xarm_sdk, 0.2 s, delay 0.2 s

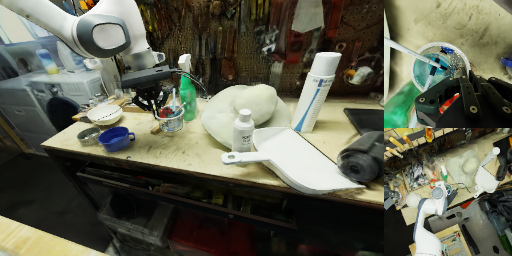R 512 -286 91, 2 -6 -100, -50 86 -6, 8. Camera 63 -571 365, 79 27 -55, 27 -96 -8
arm.set_servo_cartesian([512.0, -286.2, 91.3, -176.6, -0.6, -149.7])
arm.set_gripper_position(73)

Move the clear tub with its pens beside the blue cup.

arm.set_servo_cartesian([447.3, -264.9, 88.0, -175.9, 0.1, -173.8])
arm.set_gripper_position(4)
